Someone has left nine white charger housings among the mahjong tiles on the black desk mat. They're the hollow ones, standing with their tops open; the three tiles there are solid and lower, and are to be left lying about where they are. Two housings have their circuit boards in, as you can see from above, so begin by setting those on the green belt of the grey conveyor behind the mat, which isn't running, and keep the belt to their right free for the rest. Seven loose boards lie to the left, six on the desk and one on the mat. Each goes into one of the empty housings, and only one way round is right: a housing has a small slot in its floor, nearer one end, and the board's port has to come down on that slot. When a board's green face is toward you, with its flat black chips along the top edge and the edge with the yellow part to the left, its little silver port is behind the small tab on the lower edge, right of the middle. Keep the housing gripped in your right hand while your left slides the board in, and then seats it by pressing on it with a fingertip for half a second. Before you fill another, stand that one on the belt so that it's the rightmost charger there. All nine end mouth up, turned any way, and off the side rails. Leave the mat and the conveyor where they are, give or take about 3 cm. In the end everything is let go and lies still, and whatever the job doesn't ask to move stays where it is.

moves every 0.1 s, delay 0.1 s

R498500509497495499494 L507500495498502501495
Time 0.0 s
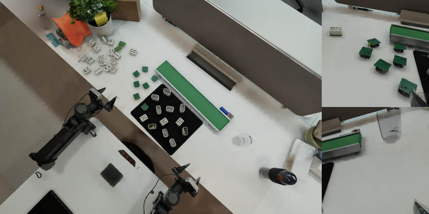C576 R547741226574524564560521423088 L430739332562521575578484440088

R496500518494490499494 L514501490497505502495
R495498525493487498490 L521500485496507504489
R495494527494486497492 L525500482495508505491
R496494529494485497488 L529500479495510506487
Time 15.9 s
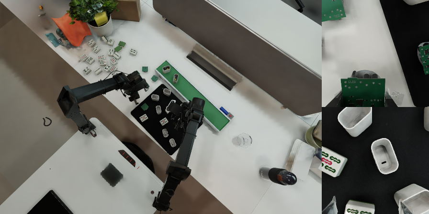C576 R525747294454587519539500592061 L462752333511599505542500409038

R492497436515468524500 L498500499
R492496439519473525500
R492494443523480524500
R493493446525486523500
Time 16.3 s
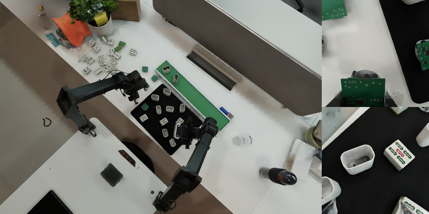C576 R525748271427566516508485598061 L461751333511599505542500409038

R494502463515491517500
R495512478503495511500
R493509492498498507500
R494501497497500506500
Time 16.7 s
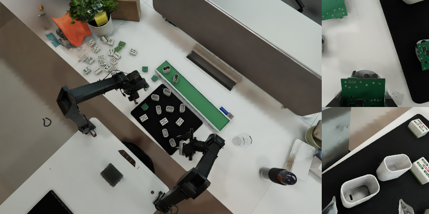C576 R526752261418554518503473596061 L461751333510599505542500409038

R496496499498501504500
R495496498498501505500
R495496497497501505500
R495496498497501505500
R495496498497501505500
R495496497497501505500
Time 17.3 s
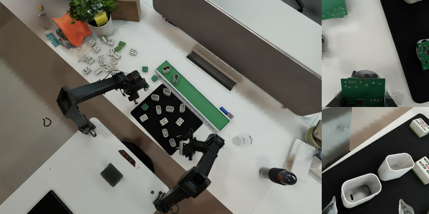C576 R526752261418554518503472596061 L461751333510599505542500409038

R494496497497502505500
R494496497497501505500
R495496498497501505500
R495495498498501504500
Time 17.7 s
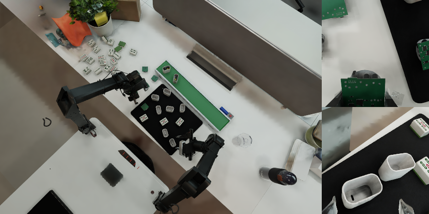C576 R526752261418554518503472596061 L461751333510599505542500409038

R495495497497501505500
R495496497497501505500
R494495497497501505500
R491503497492501505500
R489511496487501506500
R485516495482501507500
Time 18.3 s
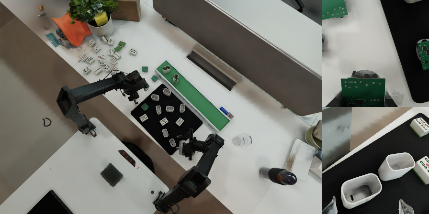C576 R525754261417554516503476597061 L461751333510599505542500409038

R483516494480501508500
R484514494481501508500
R485512494482501508500
R489505495488501507474
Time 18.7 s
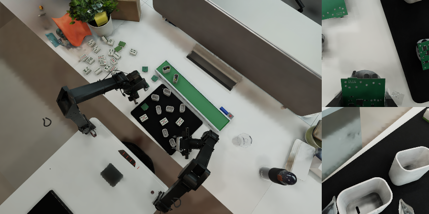C576 R520761261414551506504495600061 L461751333510599505542500409038

R492498497493501505474
R495495497496501504486
R496495497496501504489
R495485499502502503489
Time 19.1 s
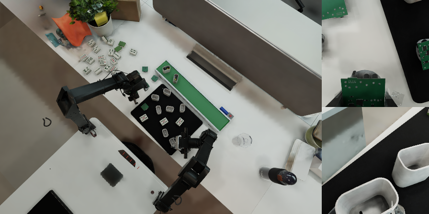C576 R520762261414551505504497600047 L461751333510599505542500409038

R495475500508502502489
R495459504514503500490 L506496497497492495490
R494450506515505498490 L512491495494485489490
R493454514507510492490 L520481490488472481490
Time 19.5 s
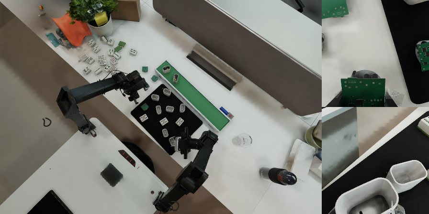C576 R519751263417554515505480598047 L462751332514599503549496413038

R491463521498515488490 L525474488484463476490
R490475527490520490490 L529470485477458475490
R490483528487524493490 L531468484471457474490
R492488527488526497490 L532466483465459475490
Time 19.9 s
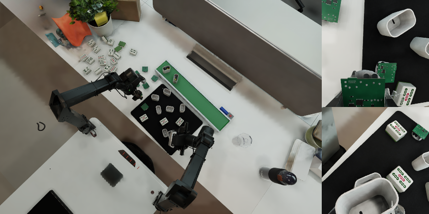C576 R517740273433568530522480595047 L471741326543590494578460451038

R492488526491527499490 L533464483461461476490
R493489524494527502490 L533463483456467479490
R493489523497526503490 L533461482453471481490
R494489523499524506490 L531461482451477485490
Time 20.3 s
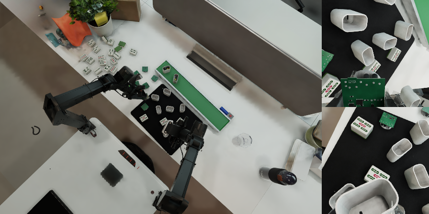C576 R514735283447571546551483584047 L483729319569569478572433518038

R494489523501523508490 L531460481450482488490
R494490521502522510490 L530461481450489492490
R494490520503521511490 L528463481450494495490
R494489520505519513490 L526463481452499499490
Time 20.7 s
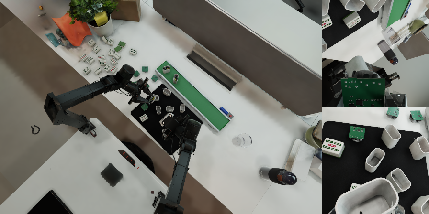C576 R512731291456565562573486566047 L493717313581542459558454568038

R495489520506518514490 L526461481454502501490
R495489520506516515490 L526468480460506503490
R495489519506515515490 L527475479467507504490
R495490517506512515490 L526489481481504503490
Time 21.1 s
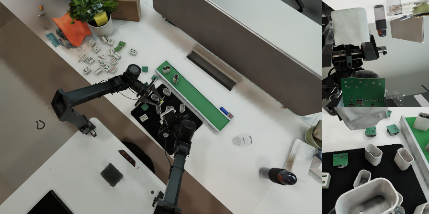C576 R510728299461553576587495548046 L504708306578520441560496580038

R495490516507510515490 L526500484493500501490
R496494509504506510490 L516502491499500499490
R496499502501501505490 L506499497
R497502499 L500495501
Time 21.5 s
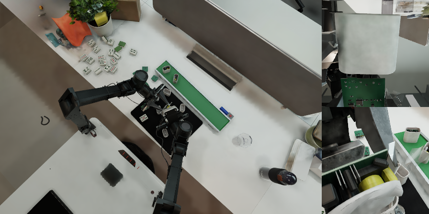C576 R508725303463543582592502540046 L510709301577518439561503579038

R497503499 L500495501
R497503499 L500495500
R497502499 L500495500
R498502499 L500496500
R498502499 L500495500
R497502499 L500495500
R497502499 L500496500
R497502499 L500496500
R497502499 L500496500
R498503499 L500496500
R498502499 L500496500
R499502499 L500496500
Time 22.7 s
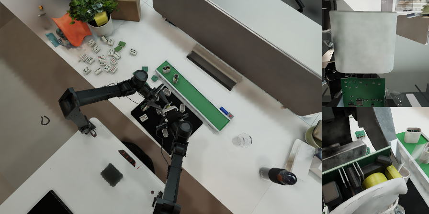C576 R508725303462543582591503541046 L510709302578517440561502579038

R499502499 L499497500
R499502499 L499498500
R499502499 L500498500
R499502499 L500498499
R499502499 L500498499
R499502499 L500498499
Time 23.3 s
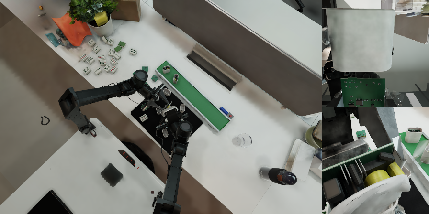C576 R508725303462543582591503541046 L510708302578517439561502579038

L500498499
L500498499
hold
hold
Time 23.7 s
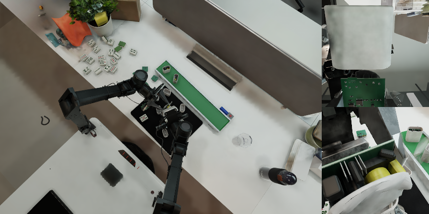C576 R508726302461543582591504541046 L510708302578517439561502579038

L500503500500500501490
L500507500501500502490
L500510500
L500512501
L499513502
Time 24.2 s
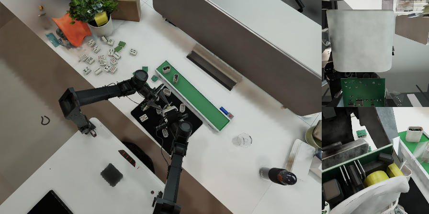C576 R508726302461543582591504541046 L510710302577518439562502579038

L498514502
L498514502
L498514503
L499510502
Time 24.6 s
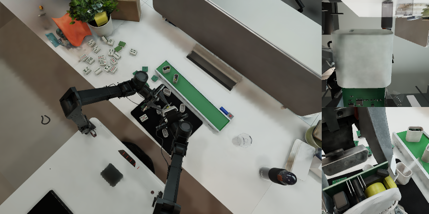C576 R508726302461543582591504541046 L509714302577518439561502579038

L499505501
L499503500
L499503500
L500503500
L500503500
L499503500
L499503500
L499503500
L499503500
L500503500
L500503500
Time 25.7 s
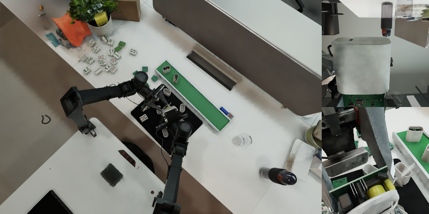C576 R508726302461543582591504541046 L509715302577518439562502579038

L500502500
L500502500
L500502500
L500502500
L500502500
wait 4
L500500500500500500514
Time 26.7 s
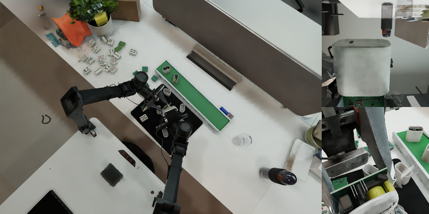C576 R508726302461543582591504541046 L509715302577519439562502579038

L500500500500500500514
L500500500500500500509
hold
R502500500499500498490 L500498501502498502500
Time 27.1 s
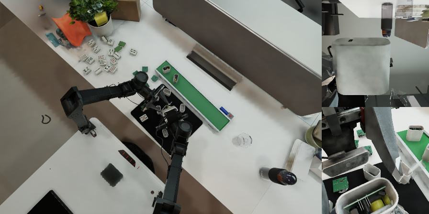C576 R508726302461543581591504541046 L509715302577519439562502579050

R503501500498500496490 L501495501503497505500
R504501500497499495490 L501492502505496507460
R504500500497499493490 L500491501506497507460
R504500499496498492490 L498495500507497509465
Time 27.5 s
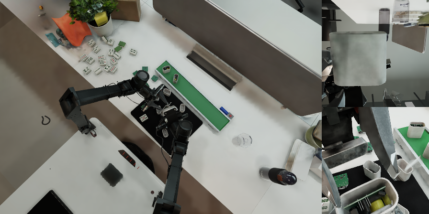C576 R508726302462548579590502543046 L510713303577527442559502581017

R504500499495498491490 L498499500508496511484
R503500499494497490490 L497501500509495512500
R503501498493496489490 L497502500510495513500
R504502498493496489490 L497504501510495515500
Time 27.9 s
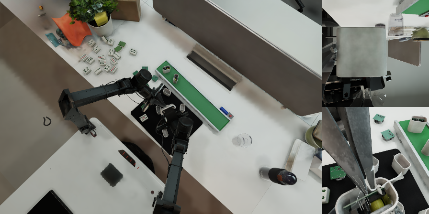C576 R509726302464557574588496547046 L510713303575543450555501583000

R504502497493496488490 L497506501510495516500
R504502497493496489490 L497509501509494516500
R504501497493496489490 L497511500508494516500
R502500499496497494490 L499506500504497510500
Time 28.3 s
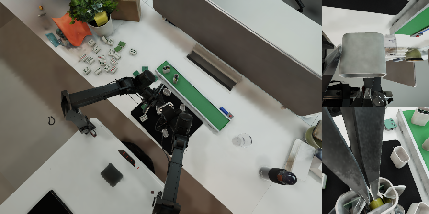C576 R510726301468567566585489552046 L510714302568561460550500586000

R500499500 L499502500501499504500
hold
hold
hold
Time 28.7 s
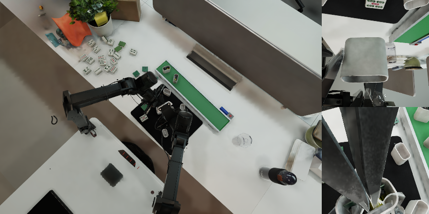C576 R510726301468569565584489553046 L510715302567563460550501586000

hold
hold
hold
L500504500499500500500
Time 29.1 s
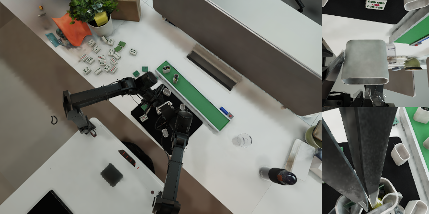C576 R510726301468569565584488554046 L509715302566564461550502587000

R500501500 L500508500498500500500
L501511499
L503511497
R499492502503500500490 L501515496498501502500
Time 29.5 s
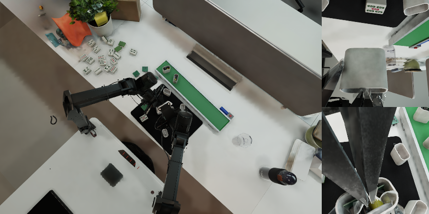C576 R510726301468569565584488554046 L510718302566564461550502587000

R498484504506499500490 L499519496497501505500
R498485504506499500490 L498515496498500505500
R497485504506498501490 L497513497498500505500
R496484505506498501490 L497512497499500505500
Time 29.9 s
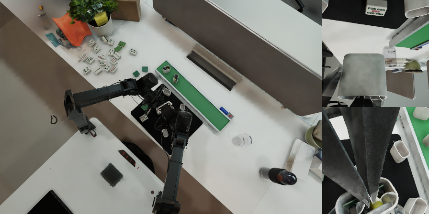C576 R510726301469570564584488553046 L510719302566563459550503586000

R496484505506498501490 L497512497499500505500
R496484505506498501490 L497512498499500505500
R496484505506498501490 L497512498499500504500
R496484505506498501490 L497512498499499504500
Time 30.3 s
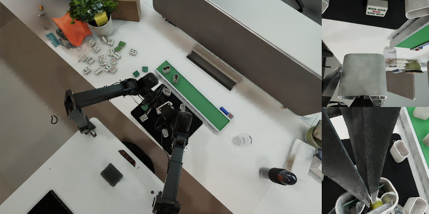C576 R510727301469570564584488553046 L510720302566563459550504586000

R496485505506498501490 L497512498499499504500
R496494503503498502490 L497504498500500502500
R498503501500499502490 L498497499500500500500
R498503501 L498499499
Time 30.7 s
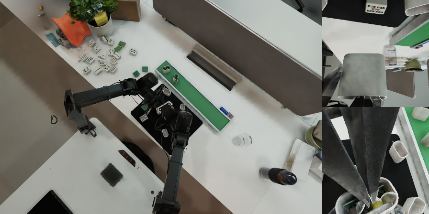C576 R510726301469569565584487553046 L510719302567563459550503586000

R498503500 L498501498
R499504499 L498503498
R499504499 L498503498
R499504499 L498503498
R499504499 L498503498
R499504499 L498503498
R499504499 L498503498
R499504499 L499503498
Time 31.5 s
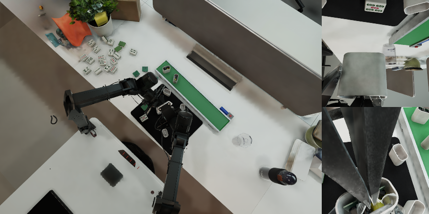C576 R510725301468569566584488553046 L510718302567562459550503586000

R499504499 L499503498
R500503499 L499502498
R500503499 L499502498
R500503499 L499503498
R500503499 L499502498
R500503499 L499502498
R500503499 L499502498
R500503499 L500502498
R500503499 L500502498
R500503499 L500502498
R500503499 L494493500
R500503499 L490483501499501501500
R502503500 L478477511499500502514
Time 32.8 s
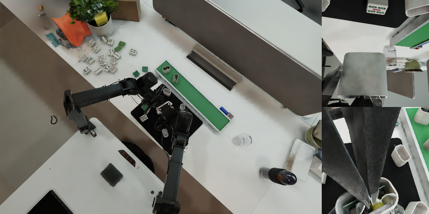C576 R509725302466567566583488555046 L508717302564564459550505586000

R503505498 L469473521500498502506
R503505497 L465499535501488512515
R504505498 L466525542502480522512
R510508507498507498490 L466543548503476529525
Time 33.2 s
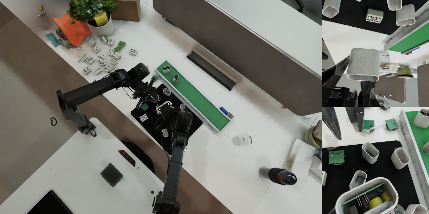C576 R509725302466567566583488555046 L496716314559574468537510592017

R516512517498514497490 L464546550502474530519
R526518533498525497490 L463544551503475530527
R532522543499532498490 L463542550503476529519
R537525551502538500490 L463543550504477529511
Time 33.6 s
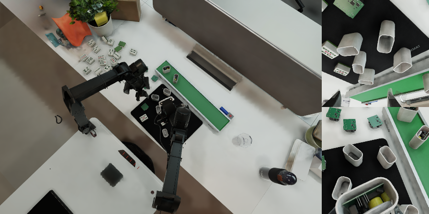C576 R515730313483568571593486535046 L483733332533593486502514599051

R539525553505541501490 L462543549504477530500
R541523555509543503490 L465539546504480528500
R542522555513543505490 L467535542504483525500
R540520550516540506490 L474525531503487519500
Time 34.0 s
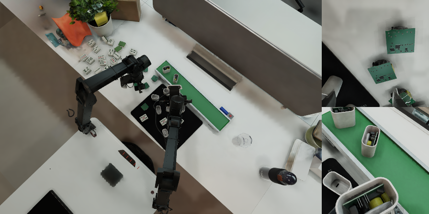C576 R526740336517561578599489486046 L471749350500600495474505596054

R538518545517538506490 L480517522503491514500
R528518528512527504490 L491507511502495506500
R518520512507517502490 L498502505501498501500
R511513503502509500490 L500500502
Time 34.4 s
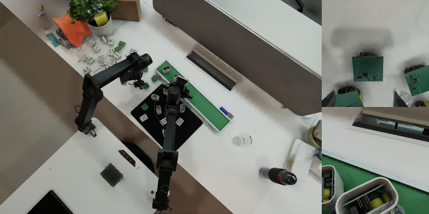C576 R534749349538551577590500456046 L467754355489599496467500594054

R507505499500505499490 L500499502
R506499498500504498490 L500499502
R506499497500504498490 L500500502
R506499497499504498490
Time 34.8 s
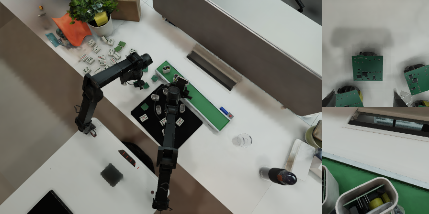C576 R534751350539551577589501455046 L467754355490599497467500594054

R506500497499504498490
R507500496499504498490
R507501496499504498490
R507501496499504498490
R507501496499504498490
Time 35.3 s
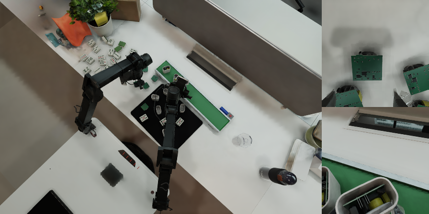C576 R534750350538551577589501455046 L467754355490599497466500594054

R507501496499504498490
R507501496499504498490
R506501497499503499490
R504501498
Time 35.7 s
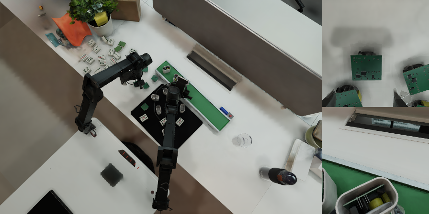C576 R535751349541550576588500453046 L467754355490599497466500594054

R502501498
R502501498
R502501498
R502501498
R502500499
R502500499
R502500499
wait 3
R502502500501502499490 L500507501
R502505500501503499490 L501514501500499499500
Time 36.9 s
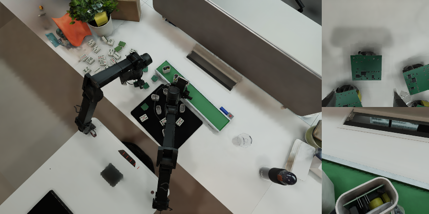C576 R536751349542550575588499452046 L467754356490599497466500594054

R501509501501503500490 L500520501
R498513501501502500490 L500522500
R496511501500500500490 L499521500
R496507501499499500490 L499520500
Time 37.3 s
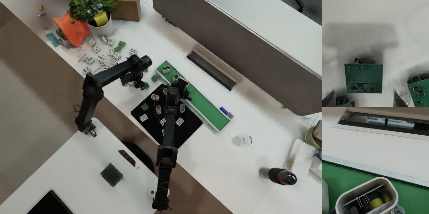C576 R536754349544550575586499449046 L467762356491600496465500594054

R497504501499499500521 L499512499500500500473
R498504500499499500521 L498505498500501501472
R498503500499499500513 L499500498499501501484
R498503500 L499500499500501501490
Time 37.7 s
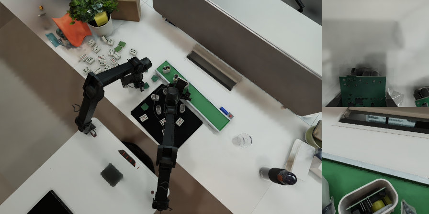C576 R536754349544550575586499449065 L467765355491600496465500594038

R496494494 L497486498499500501490
R494484487497500499500 L496472497499500502490
R488476479490492497500 L496463496
R483474474483483495500 L496461496
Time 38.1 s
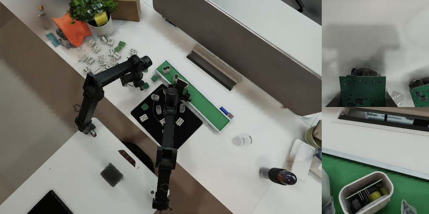C576 R534749345543553573587496451065 L467758355490599495465501594038

R484489471476477494500 L497475498
R487504470473475493500 L498489499501501500490
R490512468472474493500 L498497499
R490509469474472494500 L499498500
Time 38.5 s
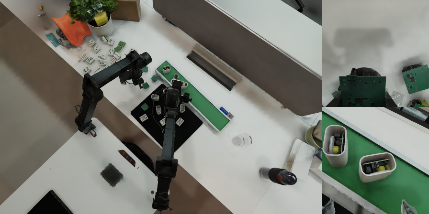C576 R529747334528571564596479482065 L466752355490599495465501594038

R489505470476470497500 L499497500
R488505469478470499500 L499497500
R488506466479469502500 L499497500
R487508465480468504500 L499496500
